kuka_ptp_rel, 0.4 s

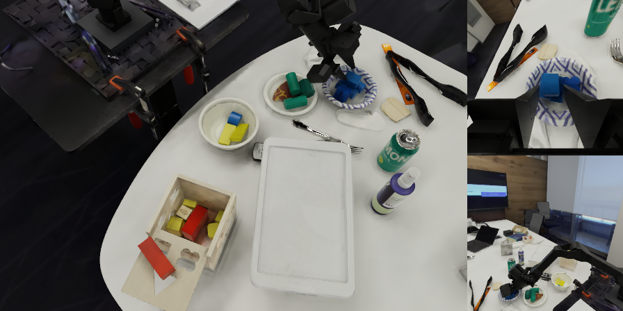R joints 39 154 100 8 13 31, 502 354 76, 67 25 -70, 13 -97 -22, 38. Camera 724 -342 845, -32 34 -88, 74 67 0

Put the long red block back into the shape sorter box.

PTP_REL {A1 -0.20, A2 -8.14, A3 -4.52, A4 -4.67, A5 0.94, A6 -2.32}
GRIP(39.4)
